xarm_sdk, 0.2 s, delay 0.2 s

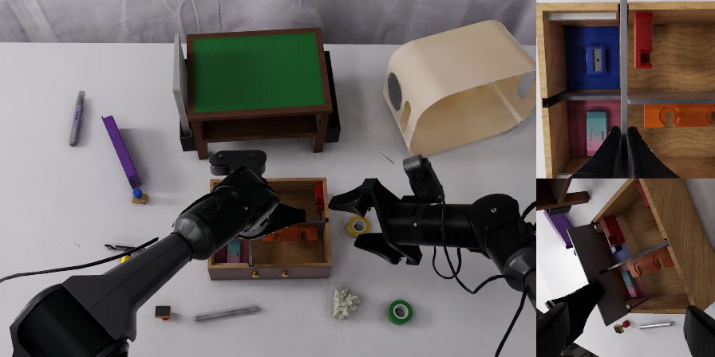R 331 -112 157, 27 73 -62, -39 -51 -77, 79. L 345 42 109, 24 1 -97, 3 -100 0, 4. Camera -9 8 972, 45 1 -89, 2 -100 0
right.set_servo_cartesian([330.7, -111.5, 157.1, -129.2, 8.3, -27.3])
right.set_gripper_position(675)
left.set_servo_cartesian([344.9, 42.2, 108.6, -179.9, -14.1, 1.7])
left.set_gripper_position(34)

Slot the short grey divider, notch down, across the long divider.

right.set_servo_cartesian([330.9, -111.5, 157.2, -129.0, 8.3, -27.2])
right.set_gripper_position(679)
left.set_servo_cartesian([345.8, 41.6, 96.5, -180.1, -14.3, 2.2])
left.set_gripper_position(0)
